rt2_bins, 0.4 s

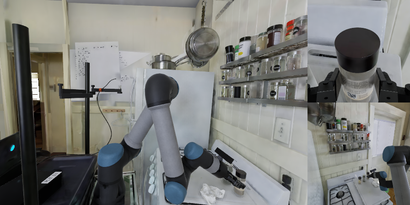R 596 -145 105, 83 -10 -54, -12 -99 0, 38. Camera 66 -604 512, 21 97 -8, 98 -21 5

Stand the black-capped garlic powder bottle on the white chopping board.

0 128 128 122 128 128 128 254
